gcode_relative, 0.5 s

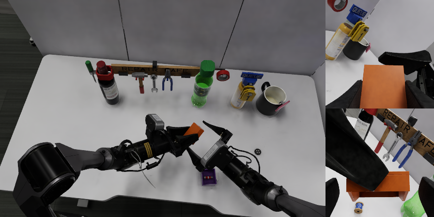R 294 -76 198, 65 73 -20, 73 -54 43, 86. L 297 -55 202, 47 -88 -9, -66 -42 62, 46. Camera -4 -7 938, 46 5 -89, 12 -99 0

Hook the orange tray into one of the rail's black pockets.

T1 G91 G1 X0.0 Y0.0 Z0.0 A-0.1 B0.1 C0.0 S45.4
T2 G91 G1 X0.0 Y0.0 Z0.0 A0.0 B0.0 C0.0 S33.9
